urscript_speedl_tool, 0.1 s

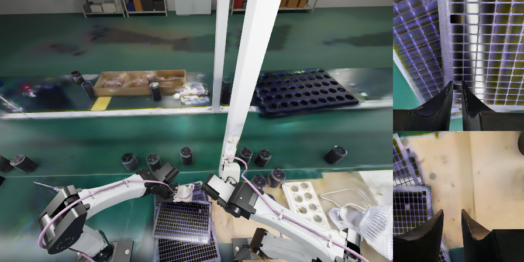R 109 703 225, 7 82 57, 99 -2 -10, 21. L -133 817 246, 37 93 -4, -11 1 -99, 10. Camera 852, -1 78 62, 100 1 0

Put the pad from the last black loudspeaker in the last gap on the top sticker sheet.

speedl(in_tool([0.000, 0.000, 0.000, 0.00, 0.00, 0.00]), a=5) # right
rq_move(192) # right
speedl(in_tool([0.000, 0.002, 0.005, 0.00, 0.00, 0.00]), a=5) # left
rq_move(235) # left
